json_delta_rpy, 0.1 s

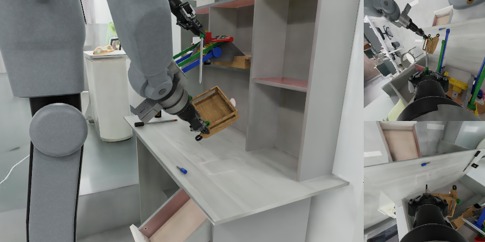R 398 -202 149, 68 37 -64, -5 89 46, 6. L 472 -26 427, 45 -59 -67, 14 79 -60, 15. Camera 25 -881 410, 38 88 -28, 92 -40 0

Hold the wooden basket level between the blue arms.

{"right": {"position": {"x": 3.8, "y": -3.1, "z": 0.8}, "rotation": {"roll": -3.3, "pitch": -2.3, "yaw": 0.1}, "grip": 0.00}, "left": {"grip": 0.00}}
